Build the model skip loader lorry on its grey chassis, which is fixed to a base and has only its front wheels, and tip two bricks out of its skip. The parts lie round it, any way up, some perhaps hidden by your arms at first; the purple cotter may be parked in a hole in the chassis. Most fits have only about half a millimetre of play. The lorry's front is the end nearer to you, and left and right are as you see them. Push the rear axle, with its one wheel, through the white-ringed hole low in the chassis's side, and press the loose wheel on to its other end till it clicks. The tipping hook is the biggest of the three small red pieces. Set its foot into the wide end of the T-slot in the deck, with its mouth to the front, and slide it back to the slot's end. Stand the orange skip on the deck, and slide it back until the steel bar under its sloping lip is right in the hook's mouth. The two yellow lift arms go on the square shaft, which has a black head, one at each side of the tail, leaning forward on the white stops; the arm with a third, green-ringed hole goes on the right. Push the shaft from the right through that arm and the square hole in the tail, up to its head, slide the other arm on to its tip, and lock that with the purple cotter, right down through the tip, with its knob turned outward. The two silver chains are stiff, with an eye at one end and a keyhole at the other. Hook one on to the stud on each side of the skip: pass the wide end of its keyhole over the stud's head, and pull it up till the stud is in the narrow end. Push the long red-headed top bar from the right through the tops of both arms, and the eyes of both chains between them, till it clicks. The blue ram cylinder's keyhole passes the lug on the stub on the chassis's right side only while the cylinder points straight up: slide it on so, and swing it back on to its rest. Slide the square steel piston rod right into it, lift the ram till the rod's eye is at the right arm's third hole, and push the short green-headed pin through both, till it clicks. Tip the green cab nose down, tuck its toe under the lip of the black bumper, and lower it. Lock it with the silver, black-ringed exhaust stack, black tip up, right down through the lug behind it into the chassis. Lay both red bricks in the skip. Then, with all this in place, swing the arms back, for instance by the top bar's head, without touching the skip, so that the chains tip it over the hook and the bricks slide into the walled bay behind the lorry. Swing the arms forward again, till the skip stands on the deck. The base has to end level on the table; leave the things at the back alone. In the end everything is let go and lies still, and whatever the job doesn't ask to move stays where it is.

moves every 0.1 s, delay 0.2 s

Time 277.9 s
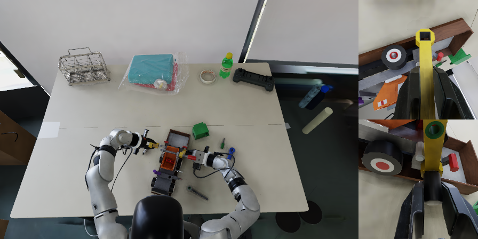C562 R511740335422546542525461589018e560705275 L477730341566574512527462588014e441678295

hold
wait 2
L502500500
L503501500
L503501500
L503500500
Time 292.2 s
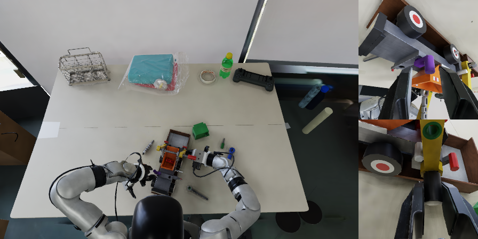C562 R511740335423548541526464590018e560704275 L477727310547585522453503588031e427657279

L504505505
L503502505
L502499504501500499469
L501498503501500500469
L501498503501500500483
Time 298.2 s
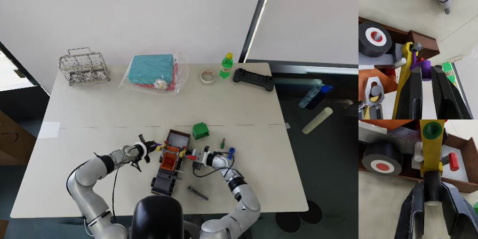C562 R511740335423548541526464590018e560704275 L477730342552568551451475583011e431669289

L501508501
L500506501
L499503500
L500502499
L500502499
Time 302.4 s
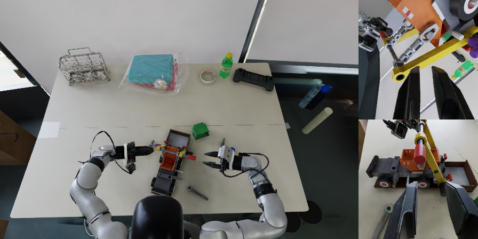C562 R524710319409533524526500597030e571684263 L476719331598511514483573567014e428684287

R495497499 L507481501487500480500
L506488502495499491500
R502500502 L502494501498499496500e498504497
R502501502 L500498501e497504497
R502501502
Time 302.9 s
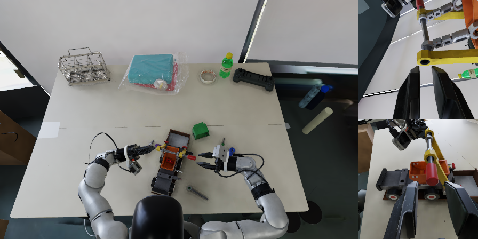C562 R519707317407530523525506597030e572683263 L478710330597478515512587547014e431690289

R502500501
hold
hold
hold
hold
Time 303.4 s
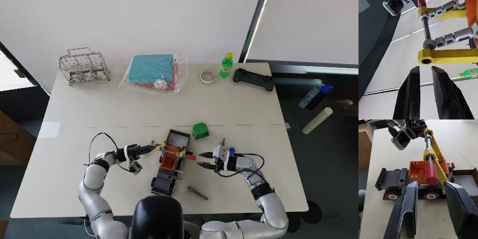C562 R520707317408531523526506596030e572683263 L479710330596478515513587547014e431690288

R495502502
R490503504
R488505504500500499500
R489506502
R493505500
R493504500
R492504500
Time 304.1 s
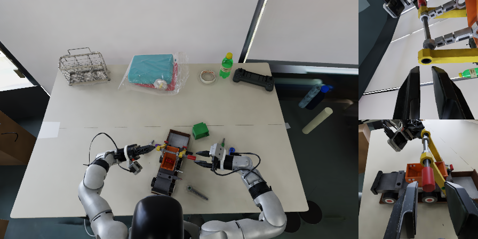C562 R517708319408531525528506596030e571684264 L478710331596477515513587547014e431690288

R490504501
R490505501
R493504500
R496503499500499499470
R497502498500499499470
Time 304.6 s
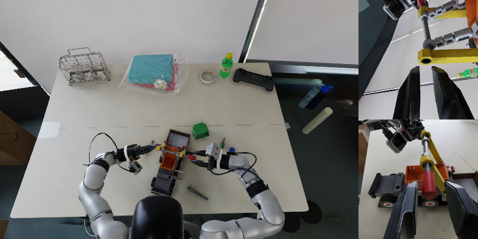C562 R514709320408531525528506596030e571686266 L478710331596477515513587547014e431690288

R497501499501499499484
R498501499501499499485
R498501499501499499485
R499501499
hold
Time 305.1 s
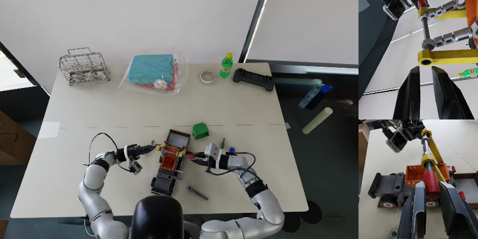C562 R513709320408531525528506596016e571686266 L478710331596478515513587547014e431690288

hold
hold
R500502498501502504490 L502500499
R501504497503505508490 L505501499
R501503498502505507490 L505500499
R501501499500503504490 L503499499
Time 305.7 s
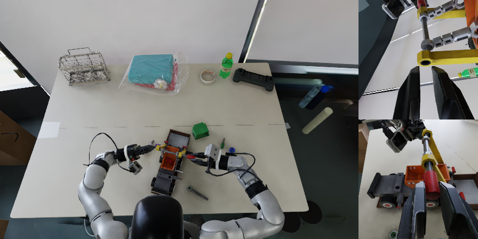C562 R513709319408529526528504596016e571686266 L479710331596478515512587547014e430690288

L502499499
L502498500
L501498500
hold
hold
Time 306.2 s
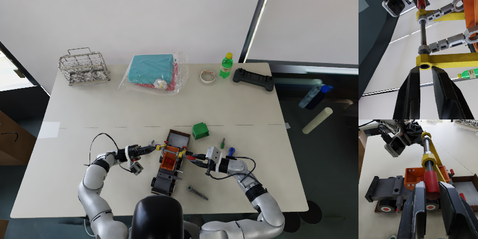C562 R513710319407524529531504595016e571687264 L479711330597478515512588547014e430690288

hold
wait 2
R499500501 L501500500
R497500502 L502500500
R496500502500499499490
R494500502
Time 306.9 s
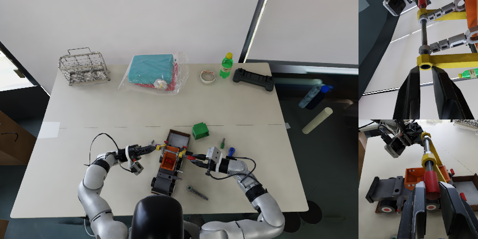C562 R513710319407524529531505595016e571688264 L480710330596478515513587547014e430690288

R494501502
R494500502
R493500502
R493500502
R493500502
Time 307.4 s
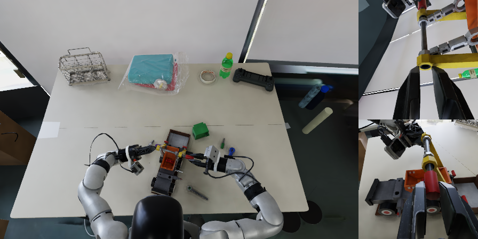C562 R511710320407524529531506595016e571688265 L480710330596478515513587547014e430691288

R494500502 Le498506497
R494500502 Le497506497
R494500502
R496500501
R497500501
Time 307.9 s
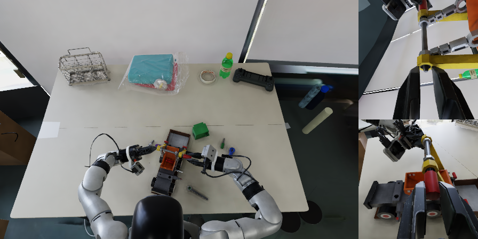C562 R509710320407524529531506595016e570689266 L480710330596477515514587547014e430692287

hold
hold
hold
hold
hold
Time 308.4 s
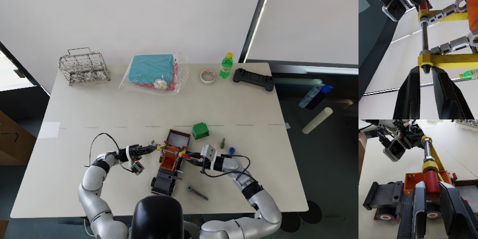C562 R508710320407524529531506595016e570689266 L480710330596477515513587547014e430692287

hold
hold
hold
R500500500500500500514
R500500500500500500513
R500499500500500500510
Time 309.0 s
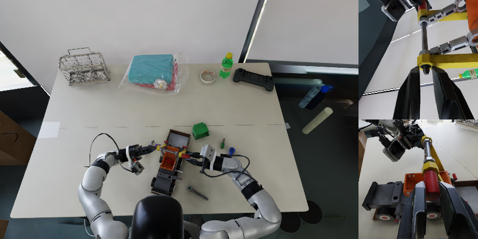C562 R508710320407525529531505595016e570689267 L480710330596477515513587547014e430692287

hold
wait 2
R510496497 L490500501
R519494494 L479502502
R531501495504492490500 L479506497501499507500
R536507499509485480500 L485510492501498514500
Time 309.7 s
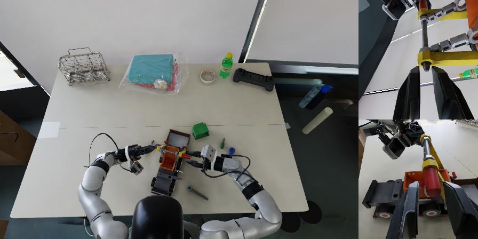C562 R510710320408526529531505595027e570688267 L478710330596477515513587547014e429691287

R542520505514478467509 L499509485502498519500
R544531506515475459509 L512508483503499520500
R545536508516473455505 L519507480504500521500
R547539507515472453500 L522508480504500522500
R547538506515472453500 L522508479504499524500
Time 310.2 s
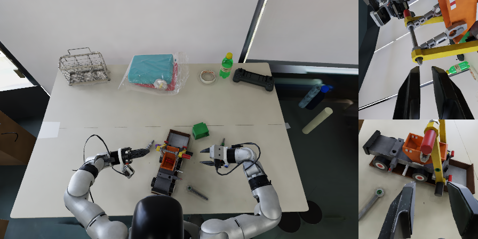C562 R524714321417555511498478598036e569686271 L474713327598501520489586549014e422685281

R548537506515472453500 L522509478503498525500e489487485
R548535506515471454500 L521509478503498523500e492490488
R547533507516470454500 L520506480504499522500
R542529507515473458500e499492503 L519505482504499521500
R538526507513475462500e501493499 L517504483503498519500
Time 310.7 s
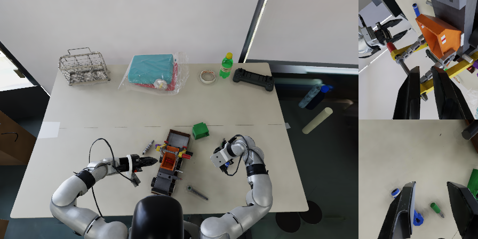C562 R543728326468594507440474576036e564686279 L481718319590536525456574551014e417678275

R530520505510480470500 L516504483502498518500
R524517503507485476500 L514504484503498518500
R515509502504492486500 L513504485503498516500
R509504501502497493500 L512503486502498514500
R505502500 L510502489501499511500
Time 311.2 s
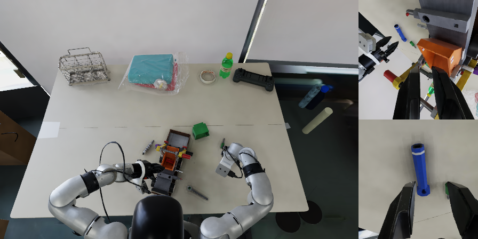C562 R555737329508597522412496548036e564684279 L487720313574561530434554552014e418674276

R503502499 L509501491501499509500
R504501498 L505501494500499505500
R503501498 L504499496
R502501499 L502499498
L503498499
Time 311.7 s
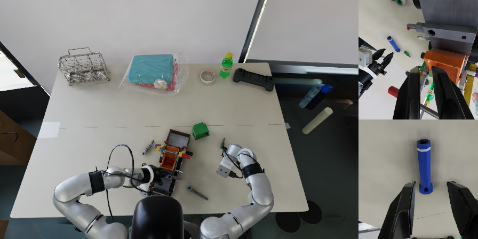C562 R556737330511596524411499546036e564684279 L490721310563571532426543551014e420673279

L503498499
L503498499
L502499499
hold
hold
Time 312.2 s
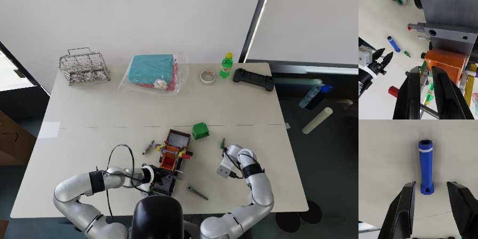C562 R556738329511597524412499547036e565684279 L490721310563571532426543551014e420672279

hold
hold
R502508501499498500500
R504514502499496499500
R505516503499495499500
R505514502500495499500
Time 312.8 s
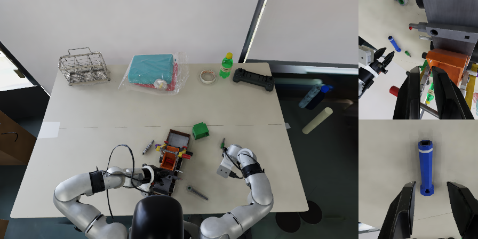C562 R557739330511597523411499546036e564685279 L491721310563571532426543551014e420673279

R505512501500496499500
R503509500500497499500
R502508500
R501508500
R502509501
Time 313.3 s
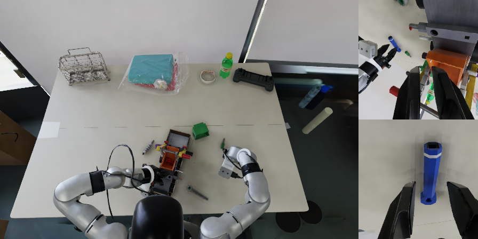C562 R558744331511596524409500541036e563687281 L491721310563571532426543551014e420673279

R502509501
R502506500
R501503499499500500464
R500502499499500500464
R500502499499500500479
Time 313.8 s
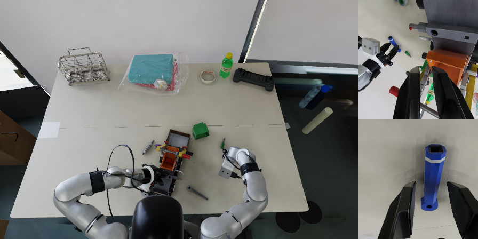C562 R559747331511596524408500540029e562688282 L491721309563571532426543551014e420673279

R500501499499500500485
R499501499499499500485
R499501499500499500485
hold
hold
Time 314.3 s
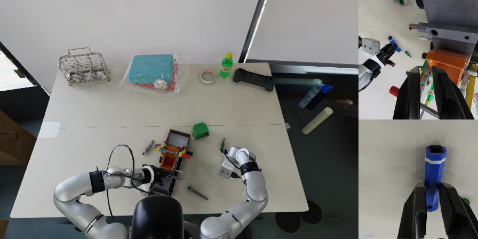C562 R559747332511597524409500541015e562688282 L491721309563571532426543551014e420673279

hold
hold
R500490499
R500479499
R487474493499504514490
R474472491500507529490
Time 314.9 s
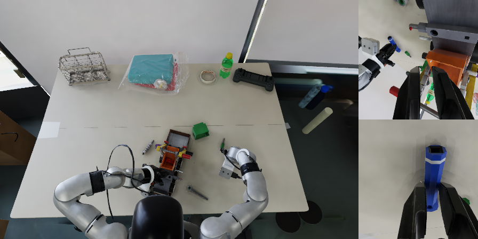C562 R559746331511597523408501540015e562688281 L491721309563571532426543551014e420673279

R462477484497512541490
R456481482495515546490
R454480483493520548490
R455478484491522547490
R455477485488524545490
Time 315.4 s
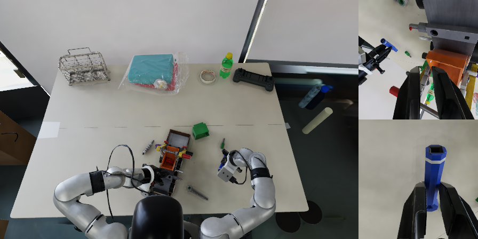C562 R548739322471594516424467555015e566685275 L491721309563571532426543551014e420673279

R455477484485525543490
R456478483482526541490
R457478483479526540490
R457479483476525539490
R458479483473524538490
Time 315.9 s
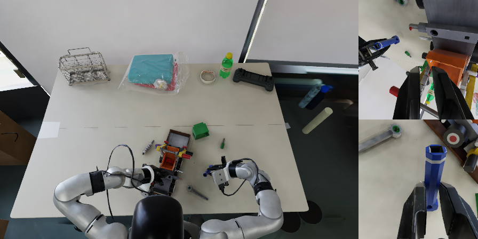C562 R530733312425564516478453586016e570686266 L491721309563571532426543551014e420673279

R460481484473521534490
R462483485474518530490
R467489493482511519490
R471493500490506511490
R482497502496502504490
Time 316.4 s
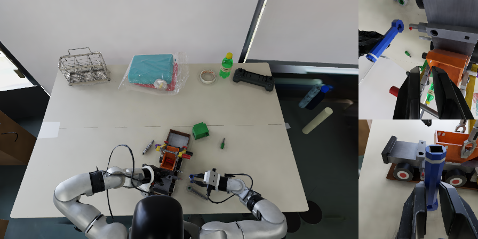C562 R513726304408531525523491597015e572686262 L491721309563571532426543551014e420673279

R492498501
R498499500
R499498500
R499498500
R499498500
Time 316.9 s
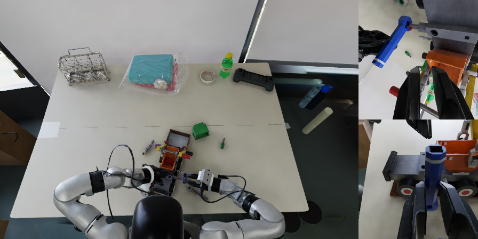C562 R507726304407527526527498596015e571688262 L491721309563571532426543551014e420673279

R499498500
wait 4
R499499501
R498499501
R496499501
R494499502
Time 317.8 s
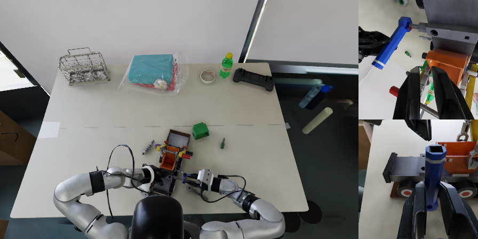C562 R507725304407527526527499596016e571688263 L491721309563571532426543551014e420673279

R492500502
R492500503
R494501501
R497501500
hold
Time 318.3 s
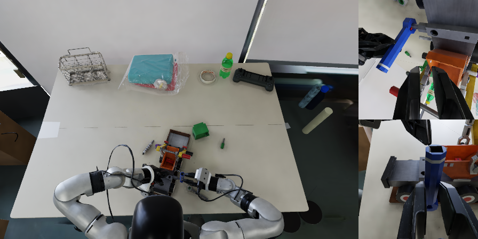C562 R504725305407526526527499596016e571688264 L491721309563571532426543551014e420673279

hold
hold
R498500500
R496500501
R495500501
R495500501
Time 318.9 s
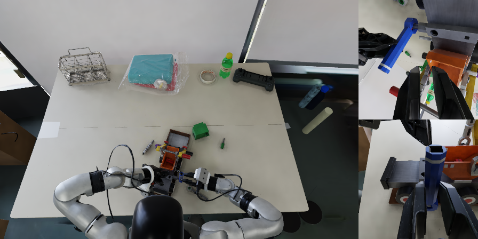C562 R504725305407526526527499596016e571689264 L491721309563571532426543551014e420673279

R496500501
R496500502
R497500501
hold
hold
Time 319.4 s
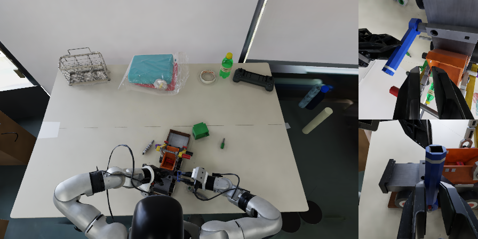C562 R502725306407526526527499596016e570690265 L491721309563571532426543551014e420673279

hold
R500500501496500502490
R501500503493500503490
R502501504490500504490
R502501504489501504490
R502501504488501504490
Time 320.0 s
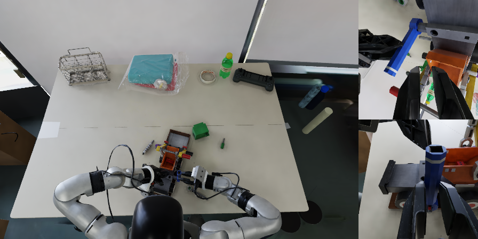C562 R502725306407526525526503596016e570690266 L491721309563571532426543551014e420673279

R502501505488501504490
R502501505488500504490
R502501504488500504490
R502501504489501504490
R502502504489501504490
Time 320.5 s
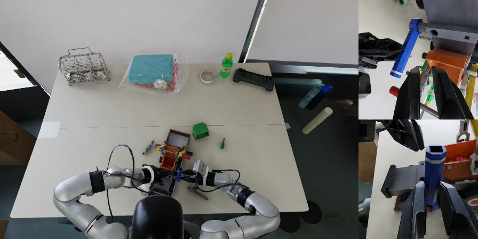C562 R502725308406526520526520595016e569690267 L491721309563571532426543551014e420673279

R502502504489501504490
R502502504488500504490
R502502504488501504490
R502502504488501504490
R502502504488501504490
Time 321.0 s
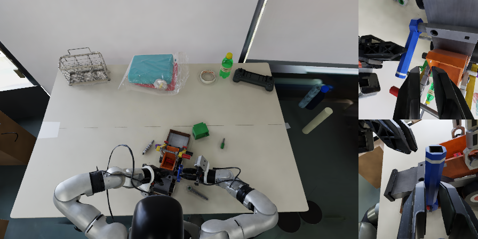C562 R503726310404524517525535590016e568691269 L491721309563571532426543551014e420673279

R502502504488500504490
R502503504488500504490
R502503504488500504490
R502503504488501504490
R502503504488501503490
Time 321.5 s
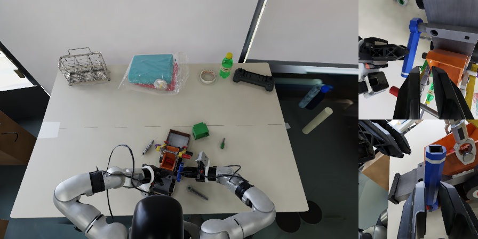C562 R503726311403522513523551583016e567692272 L491721309563571532426543551014e420673279

R502503504488501503490
R502503503488501504490
R502503503488501504490
R502503503488501504490
R501504503488500504490
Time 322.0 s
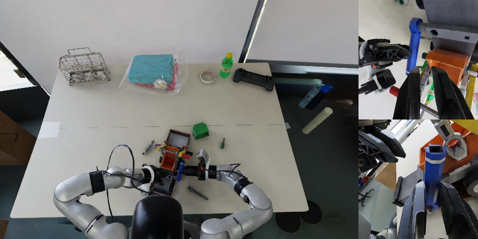C562 R503727313402520510520564574016e566693274 L491721309563571532426543551014e420673279

R501504503488500504490
R502504503488500504490
R502504503488501503490
R501504503488501503490
R501504502488501503490
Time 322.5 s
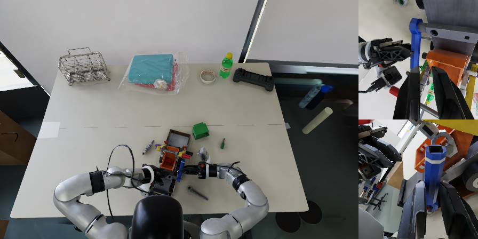C562 R504729314402516507517576563016e564695277 L491721309563571532426543551014e420673279

R502504502488501504490e494511503
R501504502488500504490e493512502
R501503502489500504490
R501504502489500503490
R501504502489500504490
